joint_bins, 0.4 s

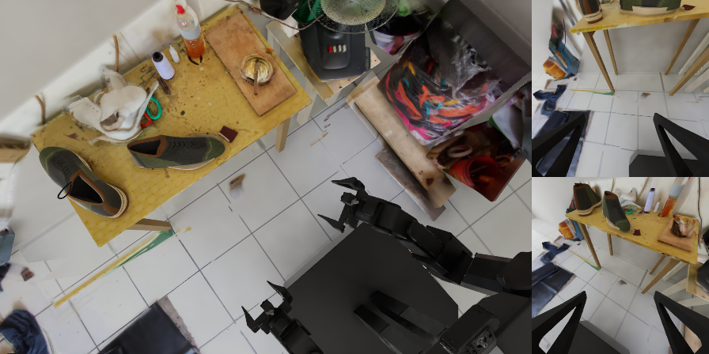R joints -3 0 18 -121 -6 6 65, 507 -44 132, 76 38 -53, 45 -89 0, 99. L joints -24 -10 6 119 3 2 -39, 423 289 21, 83 12 -54, 5 -99 -14, 99. Torso joints 80. Base. Camera 545 154 1106, 13 -11 -99, -64 -77 0

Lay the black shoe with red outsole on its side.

128 128 128 128 128 128 128 253 128 128 128 128 128 128 128 253 128 144 130 129
